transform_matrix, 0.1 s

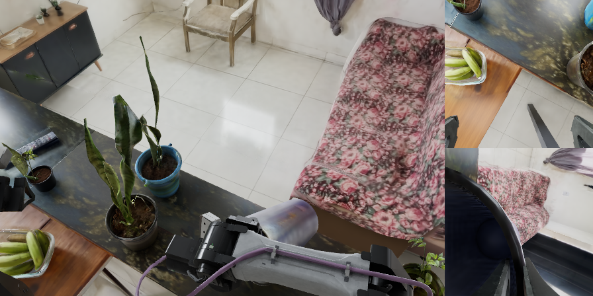R 245 -48 243, 79 -35 -50, 51 -8 86, 9. L 277 479 296, 46 -3 -89, 1 -100 4, 90. Camera -111 -2 894, 66 3 -75, 2 -100 -2
right matrix: 0.338 0.509 0.792 0.245 0.935 -0.081 -0.346 -0.048 -0.112 0.857 -0.503 0.243; gripper: 0.009
left matrix: 0.888 0.014 0.460 0.277 0.029 -0.999 -0.026 0.479 0.459 0.037 -0.888 0.296; gripper: 0.090

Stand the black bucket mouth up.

right matrix: 0.331 0.553 0.765 0.248 0.940 -0.123 -0.318 -0.050 -0.082 0.824 -0.561 0.245; gripper: 0.000
